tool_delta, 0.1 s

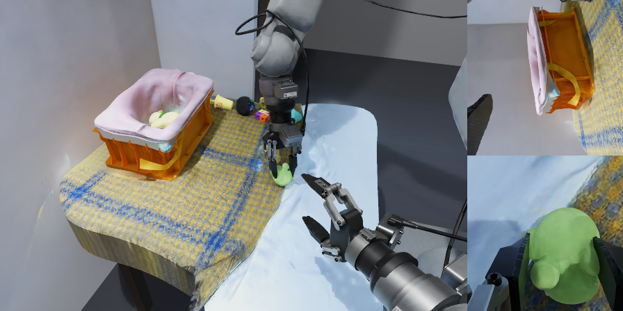R 126 574 597, 10 94 -32, -96 0 -29, 44. L 118 411 374, -45 16 88, 13 99 -11, 88. Camera 601, 0 65 76, 100 0 0

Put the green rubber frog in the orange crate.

R508500482500500500456 L500500500500500500501
